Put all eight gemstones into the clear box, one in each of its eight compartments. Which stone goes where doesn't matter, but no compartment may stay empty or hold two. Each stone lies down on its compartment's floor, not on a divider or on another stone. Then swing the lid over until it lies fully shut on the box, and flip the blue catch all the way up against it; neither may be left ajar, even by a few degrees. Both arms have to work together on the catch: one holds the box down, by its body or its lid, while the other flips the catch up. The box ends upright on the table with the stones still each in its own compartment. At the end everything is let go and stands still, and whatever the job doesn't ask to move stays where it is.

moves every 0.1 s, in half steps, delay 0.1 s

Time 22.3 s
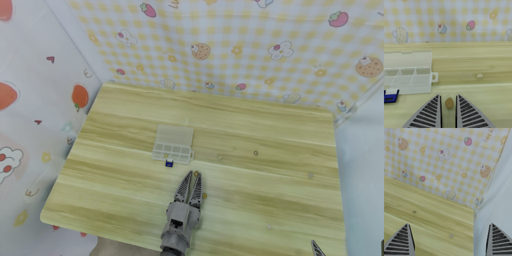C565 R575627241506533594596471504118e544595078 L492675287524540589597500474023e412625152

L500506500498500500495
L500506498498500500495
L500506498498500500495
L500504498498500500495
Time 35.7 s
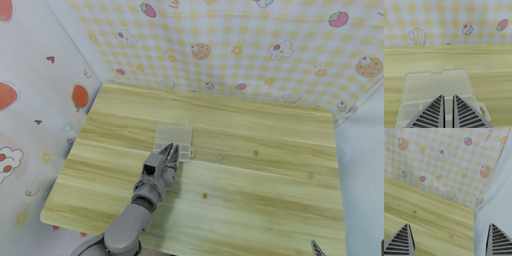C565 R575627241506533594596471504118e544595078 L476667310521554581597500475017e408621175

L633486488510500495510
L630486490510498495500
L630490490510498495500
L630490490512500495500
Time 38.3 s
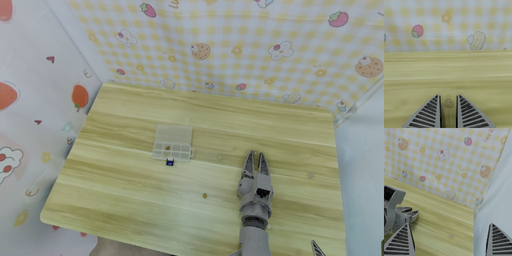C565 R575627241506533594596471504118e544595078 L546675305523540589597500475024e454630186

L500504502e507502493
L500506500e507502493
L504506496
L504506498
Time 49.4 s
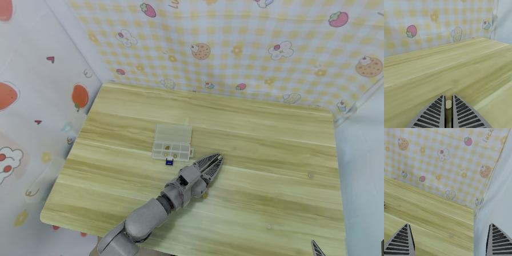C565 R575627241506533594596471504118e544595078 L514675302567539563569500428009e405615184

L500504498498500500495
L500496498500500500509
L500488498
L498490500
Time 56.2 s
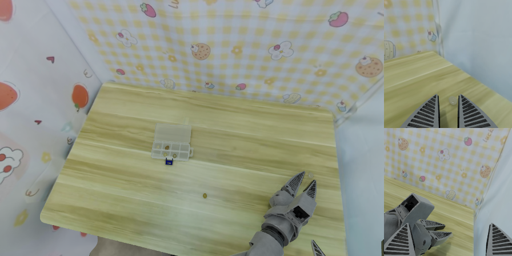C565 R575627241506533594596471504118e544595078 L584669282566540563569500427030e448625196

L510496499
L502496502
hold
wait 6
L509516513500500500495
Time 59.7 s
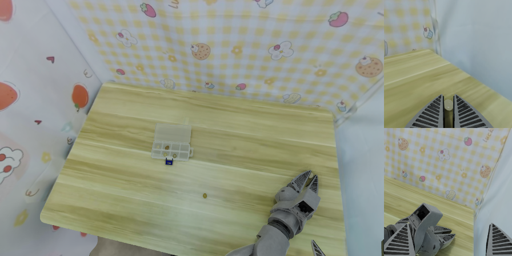C565 R575627241506533594596471504118e544595078 L590675286567539563569500428014e456624199

L500504498500500500495
L500504498498500502495
L500498498498500502509
L500490498
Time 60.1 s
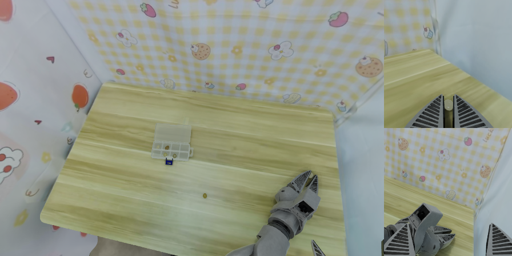C565 R575627241506533594596471504118e544595078 L590675285567539563569500428014e456624199

L500490498
L498492504
L499492506
L499492506
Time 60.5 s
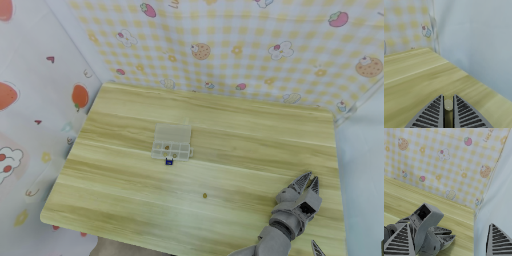C565 R575627241506533594596471504118e544595078 L590675284566541563569500427014e456624199

L499492506
L499492506
L498492504
L500494504
L500496502
hold
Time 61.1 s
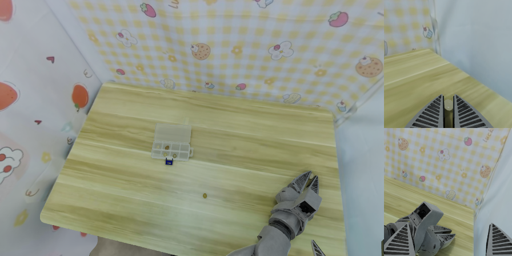C565 R575627241506533594596471504118e544595078 L590674285566540563569500427014e455624199

hold
L484474504
L467450508
L419458519494494505500
L384474524491492509500
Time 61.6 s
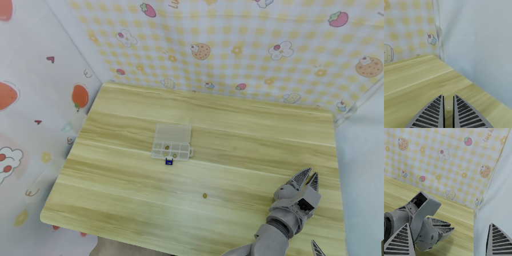C565 R575627241506533594596471504118e544595078 L584667287566540564570499428014e450624199

L368492524491492511500
L366502524491492511500
L366508524491492511500
L366510522491492509500
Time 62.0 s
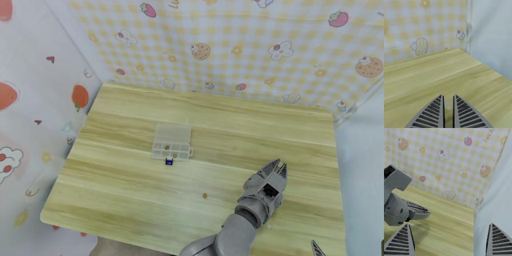C565 R575627241506533594596471504118e544595078 L558663294559548565575498433014e435624197

L368512522489492509500
L368512522489492511500
L368510522491492511500
L368510522491492509500
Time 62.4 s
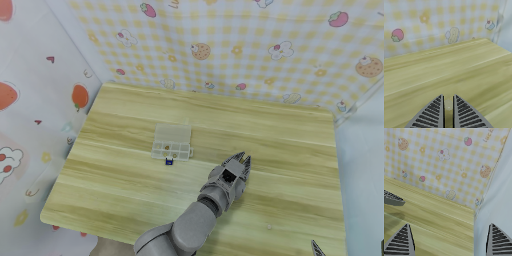C565 R575627241506533594596471504118e544595078 L531663300552555565579498439014e422620194

L368510522489492509500
L368510522489492509500
L368508524489492509500e436452501
L368510524489492511500e436444505
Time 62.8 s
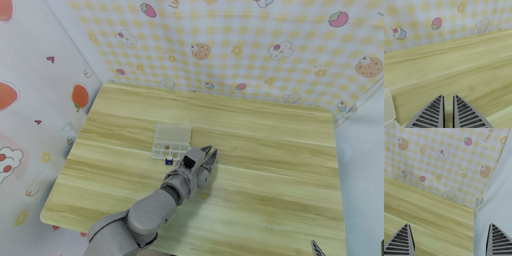C565 R575627241506533594596471504118e544595078 L502664305545563563583496445014e408613192

L363504533493490513500
L372504530493492509500
L409506518494496505500
L437506511
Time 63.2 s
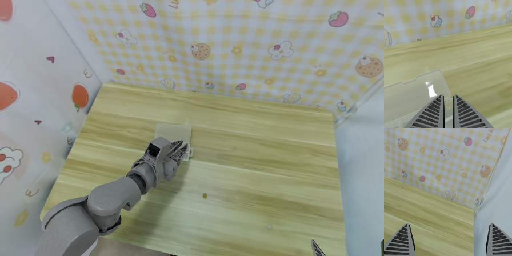C565 R575627241506533594596471504118e544595078 L477664311537568563586499450014e399605192

L470504503e478470500
L488504501e486480503
L494502503
hold
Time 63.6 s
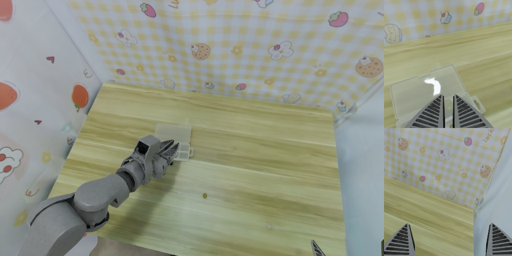C565 R575627241506533594596471504118e544595078 L474665312537568563586499450014e396601192

hold
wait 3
L498516500
L496532500
L494532499
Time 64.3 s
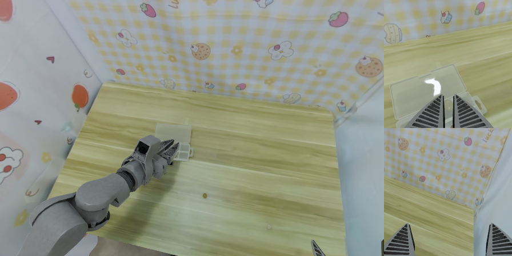C565 R575627241506533594596471504118e544595078 L474666312537568563586499449014e396601192

L496524498
L498514498
L500508498
L500504498498500500514
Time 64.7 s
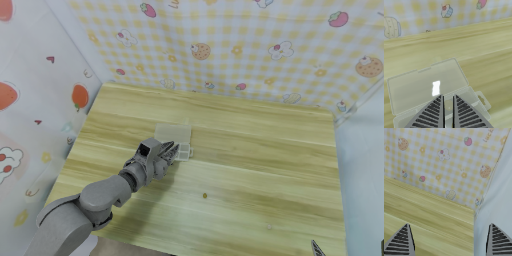C565 R575627241506533594596471504118e544595078 L473670312537568563586499450014e396601191

L500504498
L502502498500500500496
L502504498500500500495
L500484498
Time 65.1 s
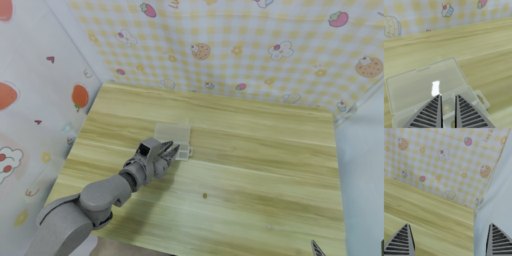C565 R575627241506533594596471504118e544595078 L473671312537568563586499450016e396601191

L500466500
L519468466504496500500
L537478430510490497500
L561502389512486495512
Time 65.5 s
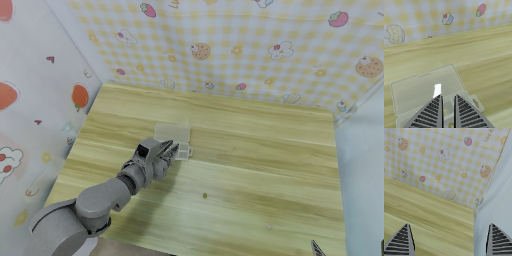C565 R575627241506533594596471504118e544595078 L475664309535566566588501452018e396603187

L569510372513482493512e514562388
L571508368515480490507e518552383
L569508368517480488500
L563516377515482488500
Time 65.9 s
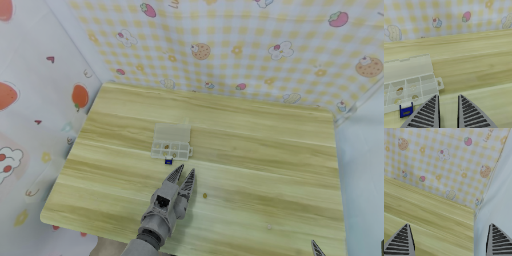C565 R575627241506533594596471504118e544595078 L488664286528556578593502464029e399615168

L558526383513482491500
L540522417507486493500
L523518447503492494500e529516447
L506508479e517508468
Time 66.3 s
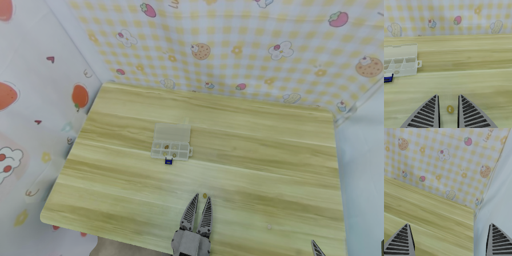C565 R575627241506533594596471504118e544595078 L498668266523548585597500474030e405621152

L505508487
hold
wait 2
L499516514500500500495
L501532528500500500495
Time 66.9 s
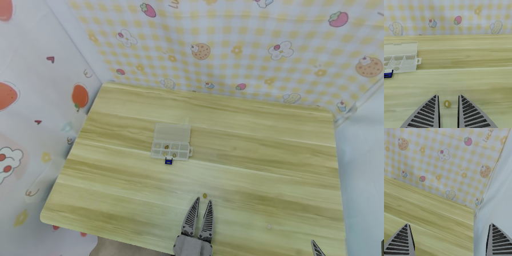C565 R575627241506533594596471504118e544595078 L499670264522547585597499475029e407622149

L503528526500500500495
L504516516
L501508508e512508495
L500506504e511506491
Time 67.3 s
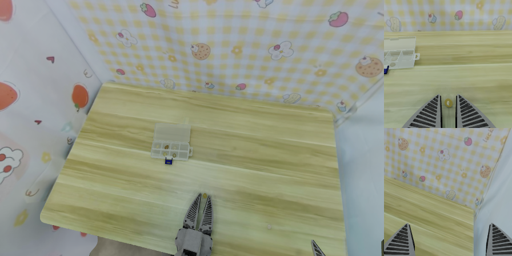C565 R575627241506533594596471504118e544595078 L499674268523547585597499475022e409623151

L498508500
L498508500
L498506500
L498506500
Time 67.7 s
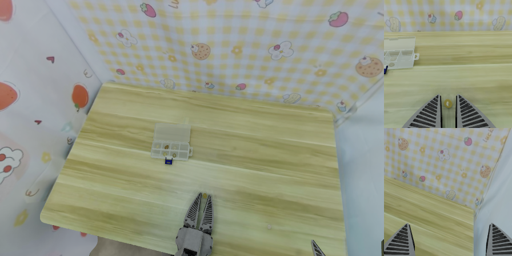C565 R575627241506533594596471504118e544595078 L499675268523547585597499475022e410624150

L498506500
L498506498
L498506498
L498506498
L498506498
L498506498
L498506498
L498506498
L500502500
L500496500
L500500500
L498504502
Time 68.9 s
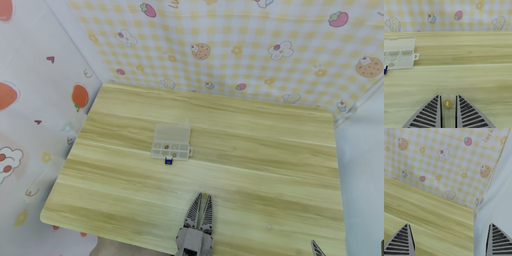C565 R575627241506533594596471504118e544595078 L500675268523547585597499475022e410624150

L498506502
L498506502
L500506500
L500506500
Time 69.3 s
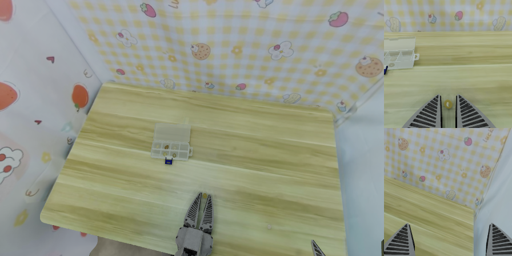C565 R575627241506533594596471504118e544595078 L500675269523547585597499475022e410624150

L500506500500500502495
L500506498498500502495
L500506498498500500495
L498506498498500500495
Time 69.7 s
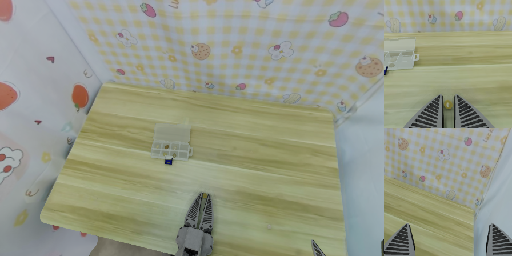C565 R575627241506533594596471504118e544595078 L500675269522547586597500475017e410624150

L500506498498500500495
L500506498498500500495
L502506498498500500495
L502504498500500500495
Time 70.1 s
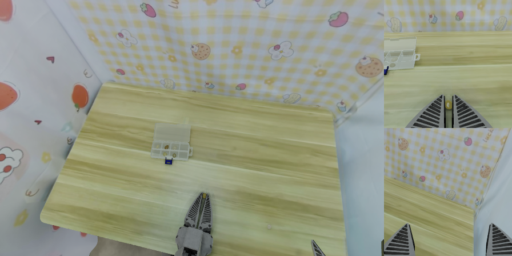C565 R575627241506533594596471504118e544595078 L499675269522547586597500475011e410624150

L502504496500500500495
L502504496498500500495
L502496498498502500509
L500488498
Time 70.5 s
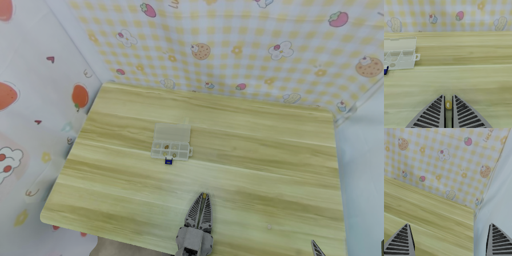C565 R575627241506533594596471504118e544595078 L499675269522547585597499475011e410624150

L500490500
L498494500
hold
hold
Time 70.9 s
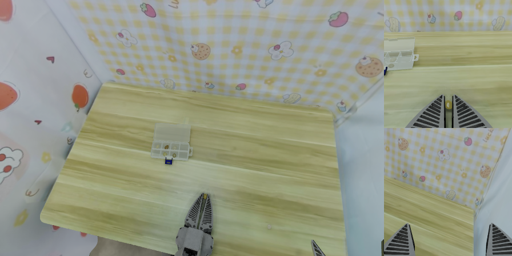C565 R575627241506533594596471504118e544595078 L500674269523548585597499475011e410624150

L496498502
L496498502
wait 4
L489476511
L476452521
L448452546498500502500
L425462566494500503500
L414478577
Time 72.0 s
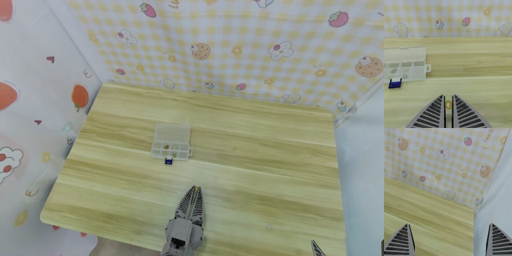C565 R575627241506533594596471504118e544595078 L491667276522549584597499476011e406621152

L414492577496502502500
L408502578494502503500
L408500580494502503500
L412502578494500503500
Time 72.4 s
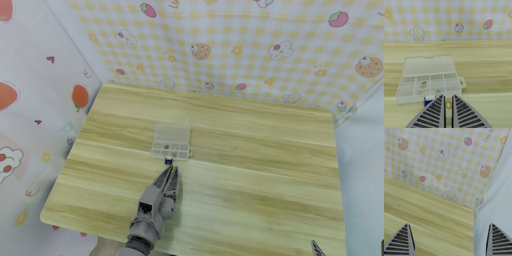C565 R575627241506533594596471504118e544595078 L472664292522552582597499475011e399616158

L415500575
L438498557498500502500
L458498539
L482500518
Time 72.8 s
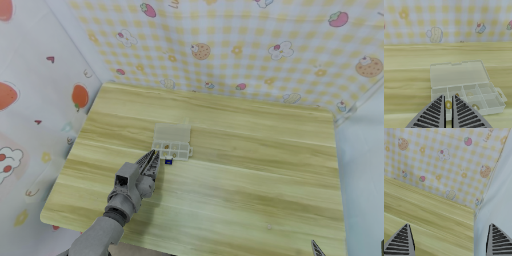C565 R575627241506533594596471504118e544595078 L457664304521554581597499475011e395611164

L495500507
hold
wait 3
L498518502
L496534504
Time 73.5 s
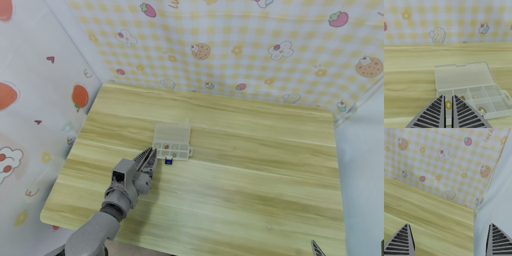C565 R575627241506533594596471504118e544595078 L455665306521555581597500475011e394610166

L496532502
L498524500
L500512500
L500506498
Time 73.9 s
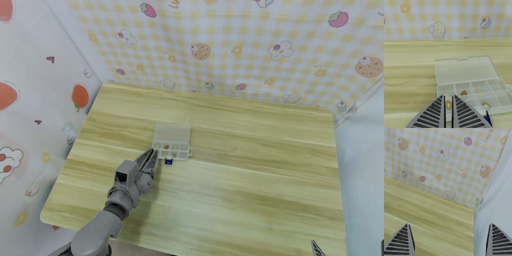C565 R575627241506533594596471504118e544595078 L455670307521555581597500475011e395611166

L500502498500500500514
L500504500
L500502500500500500496
L500502500500500500495
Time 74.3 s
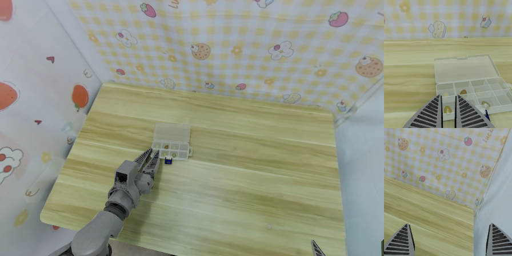C565 R575627241506533594596471504118e544595078 L455670307521555581597499475019e395611166

L500484498
L500466498
L533470474500504500500
L567482451502510500500
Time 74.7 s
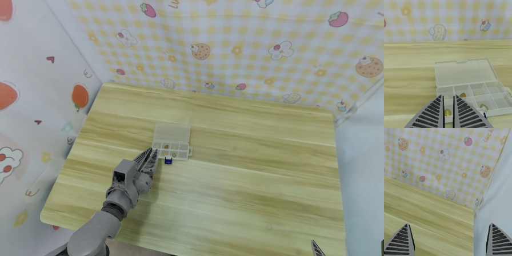C565 R575627241506533594596471504118e544595078 L456666306521554581597499475014e394610165

L597494427502518498516
L604498421504524496516
L610500416506526495508
L608502414506526497500
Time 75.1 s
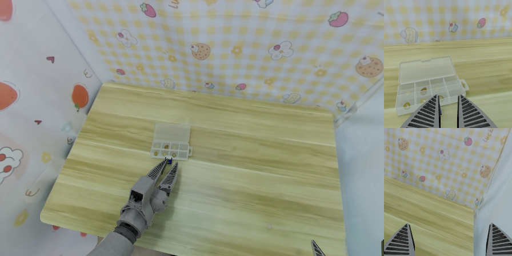C565 R575627241506533594596471504118e544595078 L475665292533552579593499462029e394610161

L608500416506526495500
L608498418506526495500
L608498418506526495500
L606496418506526495500
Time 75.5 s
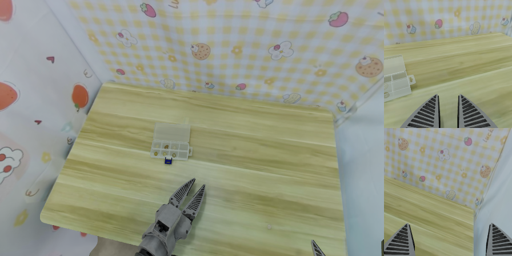C565 R575627241506533594596471504118e544595078 L498665275549548573584498445029e393610158

L606494420506526495500
L606494422506526495500
L607494426508526495500
L607494426508526495500
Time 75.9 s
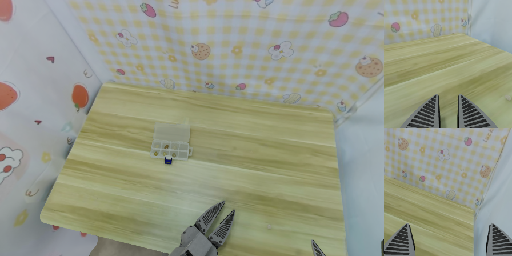C565 R575627241506533594596471504118e544595078 L520666257563544564572498430029e395612159

L599502431508524495500
L594508438508524495500
L566510459504514498500
L542506479
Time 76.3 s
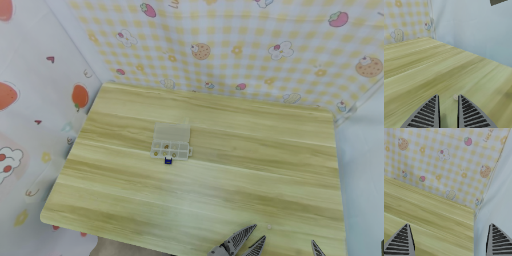C565 R575627241506533594596471504118e544595078 L540668242575540553558499419029e400616162

L519502492
L506502501
L498500504
hold
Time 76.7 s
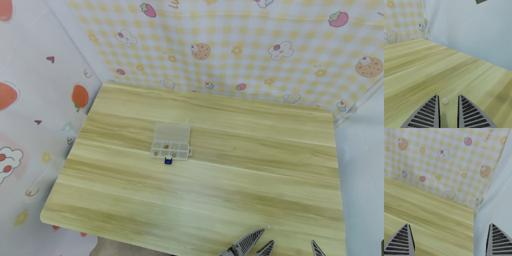C565 R575627241506533594596471504118e544595078 L544669240575540553558499418029e403619162

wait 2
L507506513
L515512525
L521520526500500500495
L525522524500500500495
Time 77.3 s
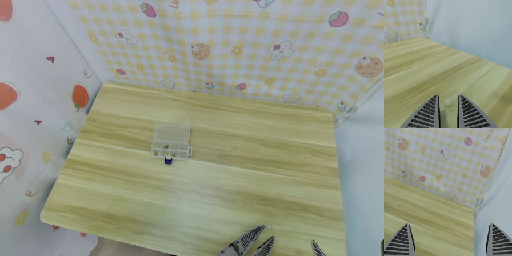C565 R575627241506533594596471504118e544595078 L545671243575540553558500419028e405620164

L520516516500500498495
L515510510
L509508505
L504504502
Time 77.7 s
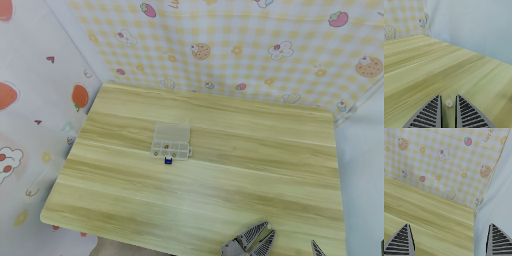C565 R575627241506533594596471504118e544595078 L548675246575540553558499419022e408623166

L502504500
L502506500
L502506498
L502506498
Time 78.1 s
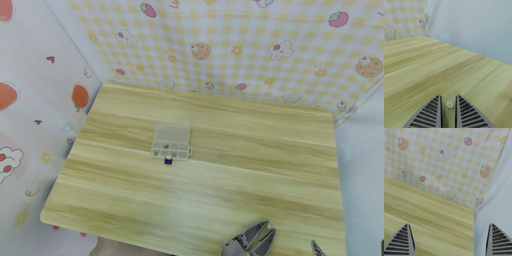C565 R575627241506533594596471504118e544595078 L549675246575539553558499419022e409623166

L502506498
L502506496
L500506496
L500506496
L500506496
L500506496
L500506496
L500506496
L500506496500500502495
L500506496500500502495
L500506496498500500495
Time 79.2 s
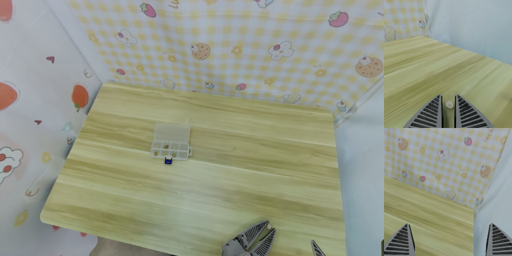C565 R575627241506533594596471504118e544595078 L549675246575539553558500419016e409623166

L500506500500500500495
L498506500500500500495
L498506498498500502495
L500506498498500502495
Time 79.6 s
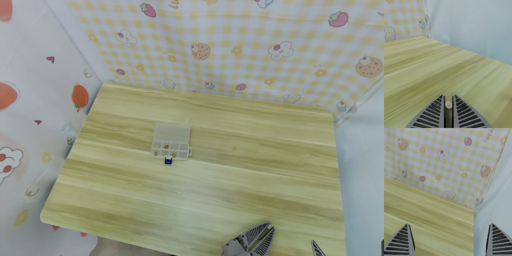C565 R575627241506533594596471504118e544595078 L549675246575539554558500419009e409623166

L500506498498500500495
L500506498500500500495
L498506498500500500495
L498498498498500502509
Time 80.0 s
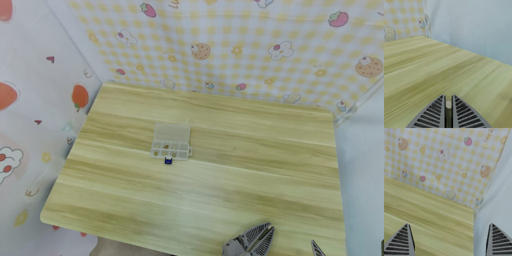C565 R575627241506533594596471504118e544595078 L549675246575539554558500419009e409623166

L498490498
L498490498
L500492502
L500496504
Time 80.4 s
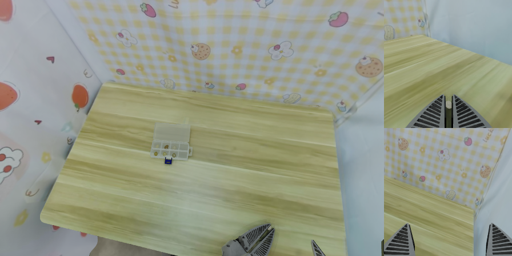C565 R575627241506533594596471504118e544595078 L549675245575540553558500418009e408623166

L500496504
L500496504
L500496504
L500496502
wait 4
L487474513500498500500
L473450527498496500500
L440456557496490504500
L414472579493484509500
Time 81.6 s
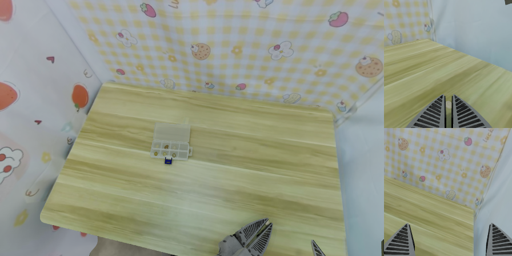C565 R575627241506533594596471504118e544595078 L544667251573541555561499420009e406621167

L403488589491482509500
L405496590491484509500
L403502593491484509500
L401504595493482509500
